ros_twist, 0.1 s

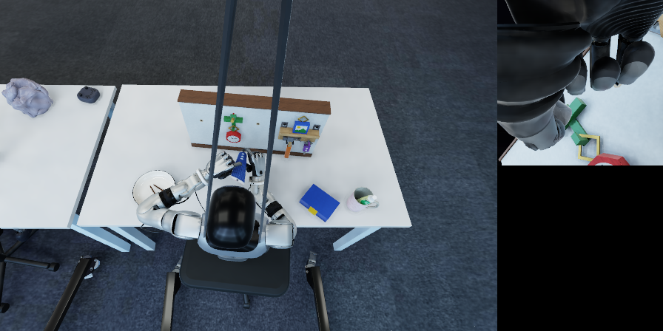R 346 11 174, 37 92 14, 48 -32 82, 16, tips -41 79 126, -38 108 127, -32 75 77, -47 78 73, -57 81 60. L 251 15 228, 26 -77 -59, 33 -50 80, 18, tips 15 82 129, 12 113 129, 14 81 76, 29 84 75, 42 84 66. Camera -196 -47 1057, 48 3 -88, 9 -100 2

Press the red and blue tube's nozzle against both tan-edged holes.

right_twist: {linear: {x: -0.001, y: -0.001, z: -0.007}, angular: {x: -0.36, y: 0.00, z: 0.15}}
right_gripper: {position: 0.000}
right_thumb: {thumb_x: 0.000, thumb_y: 0.000, thumb_z: 0.000}
right_index: {index_x: 0.000, index_y: 0.000, index_z: 0.000}
right_middle: {middle_x: 0.000, middle_y: 0.000, middle_z: 0.000}
right_ring: {ring_x: 0.000, ring_y: 0.000, ring_z: 0.000}
right_little: {little_x: 0.000, little_y: 0.000, little_z: 0.000}
left_twist: {linear: {x: 0.000, y: 0.000, z: 0.000}, angular: {x: 0.49, y: 0.05, z: -0.24}}
left_gripper: {position: 0.000}
left_thumb: {thumb_x: 0.000, thumb_y: 0.000, thumb_z: 0.000}
left_index: {index_x: 0.000, index_y: 0.000, index_z: 0.000}
left_middle: {middle_x: 0.000, middle_y: 0.000, middle_z: 0.000}
left_ring: {ring_x: 0.000, ring_y: 0.000, ring_z: 0.000}
left_little: {little_x: 0.000, little_y: 0.000, little_z: 0.000}
